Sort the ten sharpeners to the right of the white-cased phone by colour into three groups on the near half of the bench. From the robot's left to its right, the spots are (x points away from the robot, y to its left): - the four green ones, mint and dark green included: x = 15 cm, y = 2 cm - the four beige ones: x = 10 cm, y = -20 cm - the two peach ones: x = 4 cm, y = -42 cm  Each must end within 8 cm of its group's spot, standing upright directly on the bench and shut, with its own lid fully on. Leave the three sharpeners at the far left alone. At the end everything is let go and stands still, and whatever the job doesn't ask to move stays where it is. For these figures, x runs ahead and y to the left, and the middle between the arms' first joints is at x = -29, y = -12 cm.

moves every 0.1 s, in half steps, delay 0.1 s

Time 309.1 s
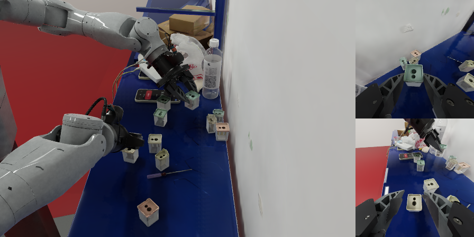C538 R466645408523561576596500471047e416591291 L508642449562561452439500421037e392593504

L360506490500494500490
L377504493500494502490
L389504491498494502490
R516500509498508500500 L412508495500492500490
R533500517496516501500 L426516493500494502490
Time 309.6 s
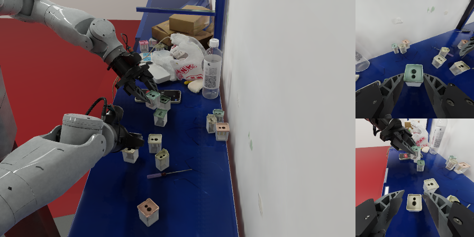C538 R467645409524562575595500470047e417593292 L478642449566561457445501417037e367586514

R563494534498532500500 L454542494
R587492546496544501500 L475568496
R593492557498548502500 L486570500
R598490562498550502500 L492556499
R598492560499550504500 L498536498
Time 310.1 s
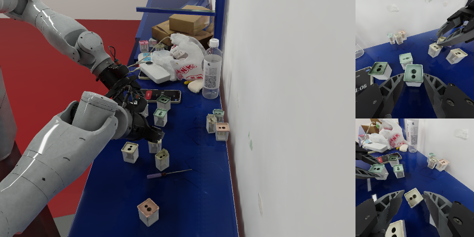C538 R486646417547566559579499439047e421609310 L470652449567561458446501416037e362584514

R598490562501550506500e539546641 L498526498
R598492560499550506500e547518642 L498514498500498500514
R600490560497550505500 L496508501500498500512
R594490563501548506500 L498480498498500500508
R593494559501548506500e546460638 L498456498
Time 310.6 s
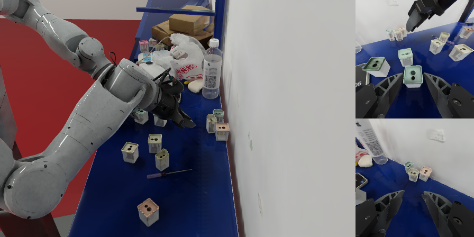C538 R511646430565570530542499409047e429618345 L469656449567562458447500415047e362586513

R572494542499536504500e545452598 L502440498
R550490530498522502500 L502438500
R525492514500510502500 L502462500
R511494504 L502486500
R504498499
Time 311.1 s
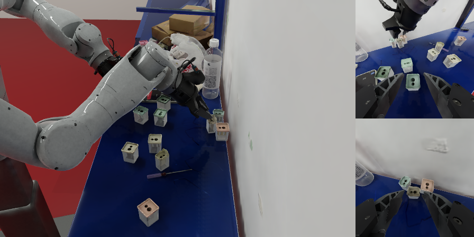C538 R524645438568572514520500402047e436611366 L470645448567561458447500415048e361581515

hold
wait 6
R507518503
R511538506
R509550503
R502550500
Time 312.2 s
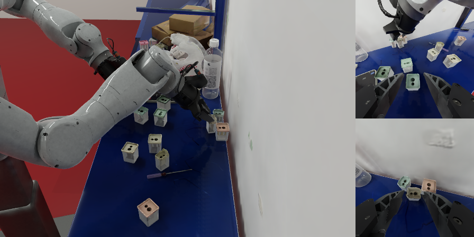C538 R526650439568572515520501402047e436611366 L469645448567561458447500415048e361581515

R498538498
R498528498
R500514498498502498477
R500506498498502498477
R496502501500500500487
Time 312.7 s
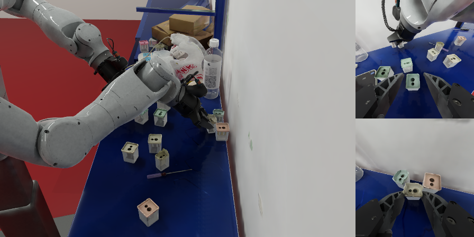C538 R526656438568572514520500402035e436611366 L469645448567561458447500415048e361581515

R498502500500500500493
R498502500500500500493
R500502498500500500493
R500486498
R500470498
R502438500
R504416499
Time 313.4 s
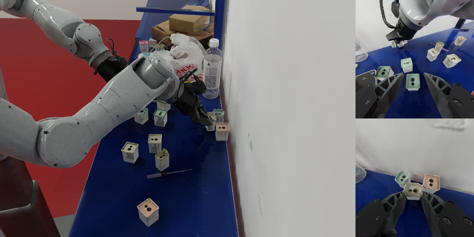C538 R525653438568573513520499402032e436611366 L469645448567561458447500415048e361581515

R505422503
R503440508
R501470504
R501486504
hold
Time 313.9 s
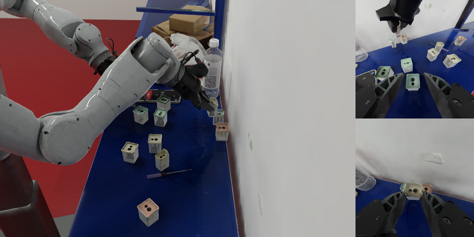C538 R526640438568572514520500402032e437610367 L469645448567561458447500415048e361581515

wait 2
R483498487
R469498473
R441504443
R418504423500498500490
R402506411e441552405
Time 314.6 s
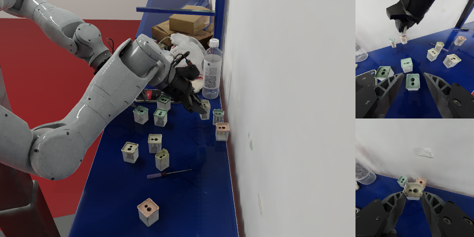C538 R517639431568572514520500402032e432615360 L469645448567561458447500415048e361581515

R399506410e440542399
R399506410
R397506410500496500490
R397506408
R397506406
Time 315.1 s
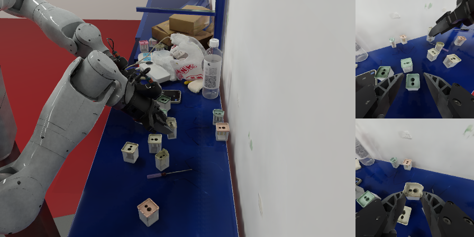C538 R492639409568571515522500402032e415624337 L469645448567561458447500415048e361581515

R404512415e440478385
R413516422e443464384
R438550448496496501490 L522500500500496500500
R460584468 L543500501500494500500
R479584481 L585496501500488500500
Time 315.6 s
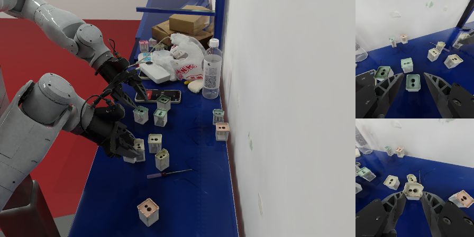C538 R474645392569571516522501403032e401620313 L472645448567562459448499415048e363584514

R488566490e474496490 L618496502502482498500
R495540497e478504502 L638490499499480496500
R496528499 L638492503500480498500
R500512498500500502515 L640494502500480498500
R500506500500500502515 L640496502500480498500
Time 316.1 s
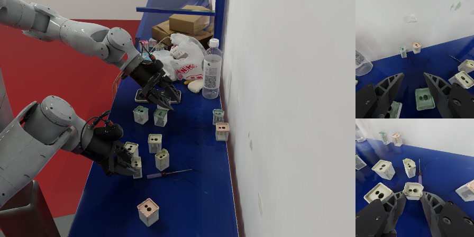C538 R471656390568572516523500403033e396618309 L501645447573562470462500408048e383600503

R500478498500500500511 L636496503500480500500
R500454498 L631494504502482500500
R503438504e492514522 L600496503502486500500
R505438503e491518528 L568496505500490500500
R502464502 L534498506500494500500
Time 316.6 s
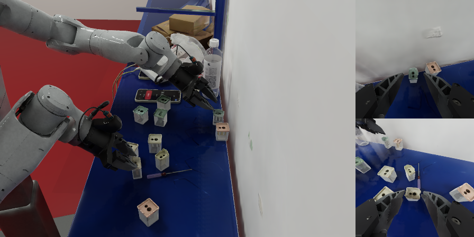C538 R471648390567572515523499403045e395620311 L530645447576562480475500403048e405604488

R502486502 L513498504
L503500504
L503498504
L502498502
L502498502
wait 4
L501520494500498500500
L502540487500494500500
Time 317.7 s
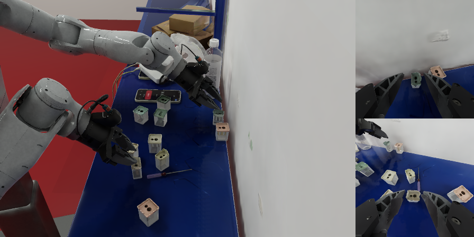C538 R471645390568572516523500403045e395621313 L533645447577561482477500403048e408603486

L496556489
L495560497
L496546503
L496532501
L498514498500500500470
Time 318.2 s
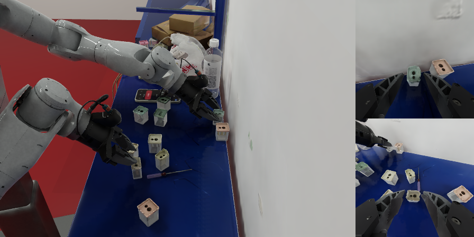C538 R471645390568572516523500403045e395621313 L534656446577561484480500402048e408606482

L498508500500500500470
L498504500500500500481
L498504500500500502492
L498504500500500502492
L498502500500500502492
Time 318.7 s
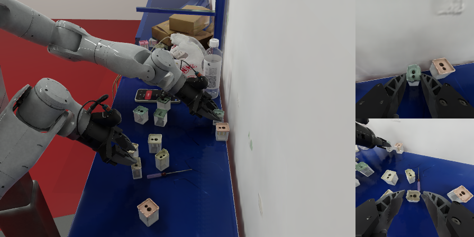C538 R471645390568572516523500403045e395621313 L534657446577561484480500402026e408606482

L498488500
L498474500
L502446502
L504422501
L506428501
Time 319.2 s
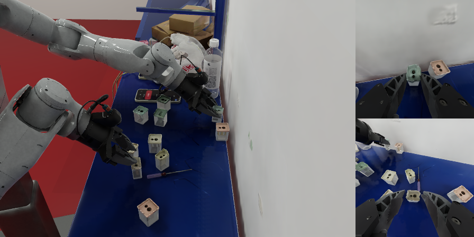C538 R471645390568572516523500403045e395621313 L533651446576563484479500402026e409605483

L504446499
L502472502
L502486502
L502494502
L502496502
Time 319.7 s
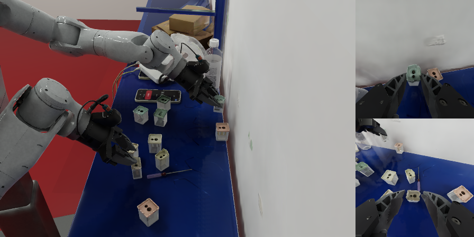C538 R471645390568572516523500403045e395621313 L533643446577562484479500402026e409604485

L502496502
L502496502
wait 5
L481498505
L464496512500502498490
L425500523500504500490
L398502530500506500490
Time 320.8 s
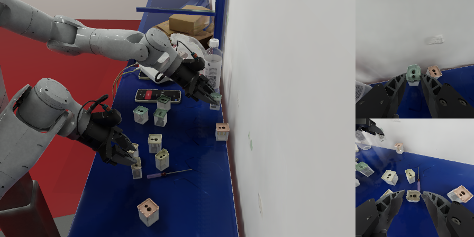C538 R471645390568572516523500403045e395621313 L528641448577561483479500402026e404604489

L382502535
L378502533500504500490
L374502532500506500490e388460568
L374504536500506502490e388440566
L374504536500506502490
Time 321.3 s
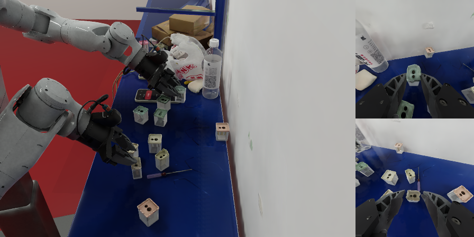C538 R471645390568572516523500403045e395621313 L499641458577561480475500403026e378599505

L374504534500506502490
L387512530500506502490
L402518523
R516500511500502500500 L439546513
R534500521500504500500 L472572501
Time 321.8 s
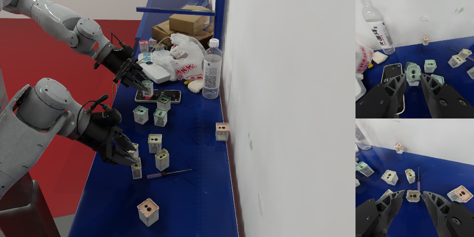C538 R472645390568572516523500403045e396621315 L474643466576560478472500404026e357578515

R568502541500508500500 L487570498
R593500557500510500500 L492556499
R609496568502510500500 L496536499
R614496572502510498500 L495526497
R614496572500512498500 L498512498500502500514
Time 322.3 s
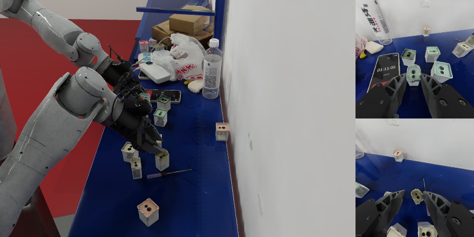C538 R491646402568572511516500401045e409626334 L471655467576561478472500404026e357582514

R614496572500512500500 L498506498500502500514
R614494572500510500506 L496480499500500502513
R615494567500512498505 L494456499
R611494566500512498500 L477438506502500498535
R604494563500510500500 L457440511502502498534
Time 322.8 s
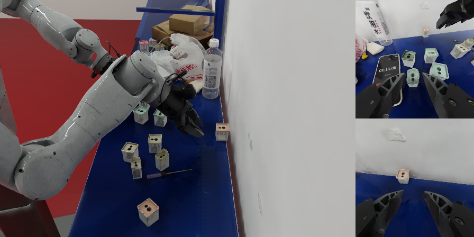C538 R519646420569572504506500400049e428618356 L470650467575562477472500404047e356578515

R579494547500508500500 L461456507500502502525
R556494531498506498500 L480464499500502502508
R529498515 L493478497
R511498504 L500492498
hold
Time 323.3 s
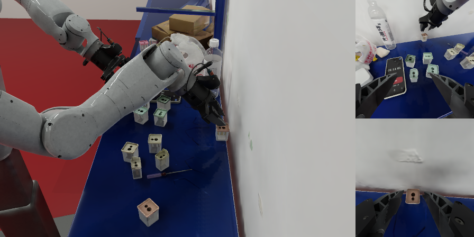C538 R534645429569572500501500400049e439607370 L465641469575562477471500404078e353564517

hold
hold
R498522502
R497542507
R494556503
R496556499
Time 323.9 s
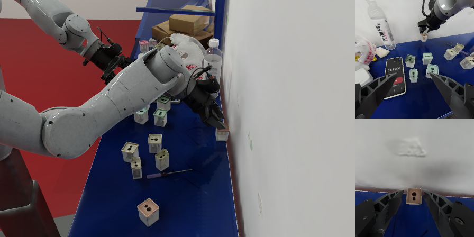C538 R534650430570572501500500400049e438607370 L465641469575562477471500404078e353564517

R497542496
R498528498
R498514500500500500476
R498506500500500500476
R498502500500500500487
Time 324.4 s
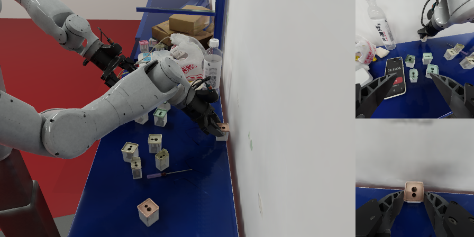C538 R534657430570572500500500400038e438608370 L465641469575562477471500404078e353564517

R498502500500500502490
R498502500500500502490
R498502498500500500490
R500488498
R500474498
R504446499
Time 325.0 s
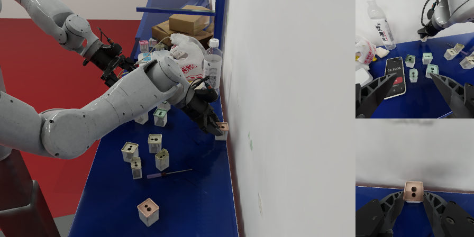C538 R533656430569572500501500400036e438608370 L465641469575562477471500404078e353564517

R504426499
R506432499
R506450499
R504474499
R504488499
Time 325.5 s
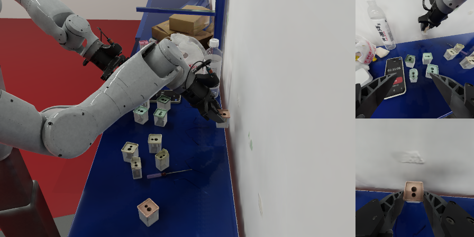C538 R533644430569572500501500400036e439607370 L465641469575562477471500404078e353564517

R502496500
R502496500
hold
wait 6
R491500481500496500490
R479500461500494500490
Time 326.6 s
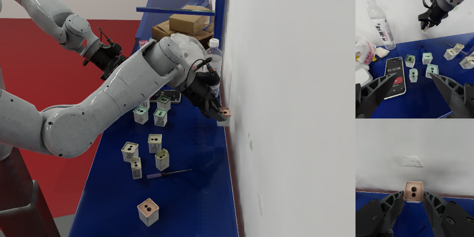C538 R533642429570572501501500400036e438608368 L465641469575562477471500404078e353564517

R462506421500490500490
R445508396500486502490
R440508376500486500490
R436506377500484500490
R434508375498482500490e452504340
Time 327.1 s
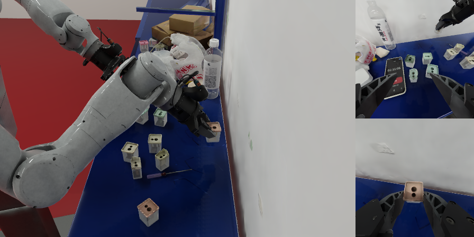C538 R522642408569572510513501401036e430617345 L465641469575562477471500404078e353564517

R435506373498484500490e454476327
R437504369496484499490
R437504373498484498490
R435506371498484500490e429396336
R435508369496484501490e430354342
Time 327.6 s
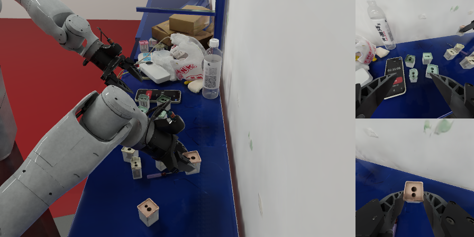C538 R507642378567571522529502404036e415608306 L465641469575562477471500404078e353564517

R434508365494484501490
R433510368492484501490
R431516372490482504490
R421518374494478503490e331490486
R426548375497484505490e347504496
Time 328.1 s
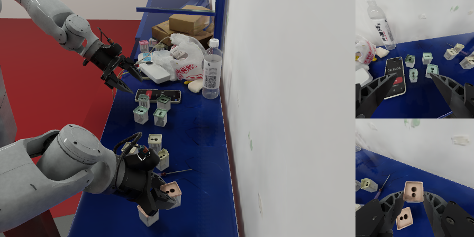C538 R495641354564570531542501409036e399578281 L465641469575562477471500404078e353564517

R435580373493492505490e384492500
R459590416493502507490
R481570475499502504490
R493542497
R497528496
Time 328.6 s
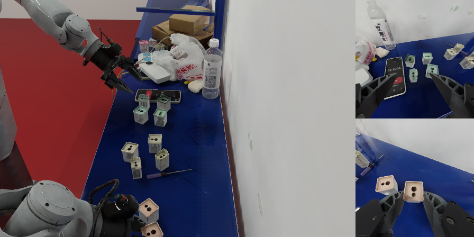C538 R486655338562571533547500412036e383578280 L465641469575562477471500404078e353564517

R500514498500500502514
R500506498498500502512
R500502500498500500509
hold
hold
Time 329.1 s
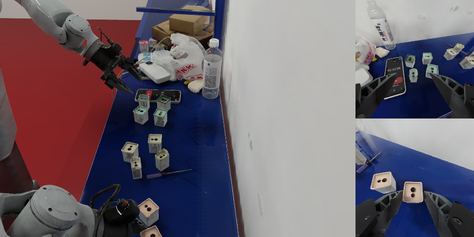C538 R486657337561572532547500412047e384578280 L465641469575562477471500404078e353564517

hold
R498486500
R498472500
R500444498502500500529
R500426498502502500529
R504434497500502498519
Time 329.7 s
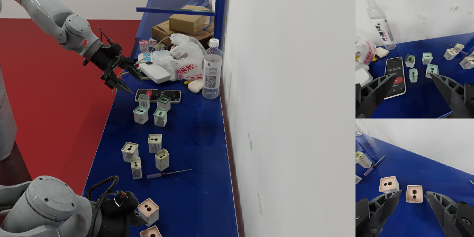C538 R485650338560573533548500412067e381578280 L465641469575562477471500404078e353564517

R502452500500500498505
R500476498
R500492498
hold
hold
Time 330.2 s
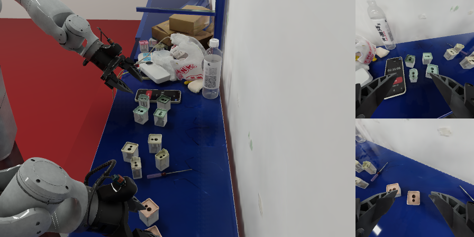C538 R486641337561572533548500412078e378578281 L465641469575562477471500404078e353564517

hold
hold
hold
hold
hold
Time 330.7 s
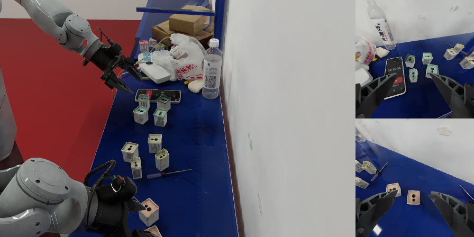C538 R486641337561572533547500412078e378578281 L465641469575562477471500404078e353564517

hold
hold
hold
hold
hold
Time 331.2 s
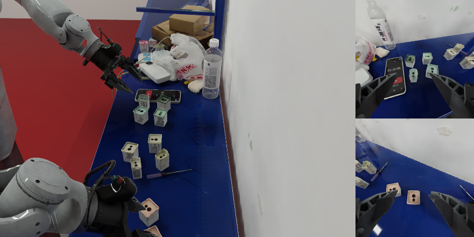C538 R486641337561572533547500412078e378578281 L465641469575562477471500404078e353564517

done
